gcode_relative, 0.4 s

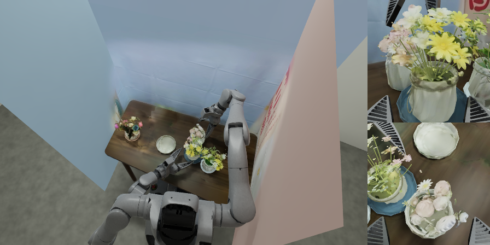R 572 -87 149, -14 35 -93, 92 39 0, 119. L 408 3 58, 70 -65 -31, -68 -73 0, 105. Camera -145 -8 1384, 52 4 -85, 11 -99 2

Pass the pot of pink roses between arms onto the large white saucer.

T1 G91 G1 X0.0 Y0.0 Z0.0 A0.0 B0.0 C0.0 S118.3
T2 G91 G1 X6.1 Y48.2 Z11.0 A-0.7 B-0.7 C0.8 S111.9
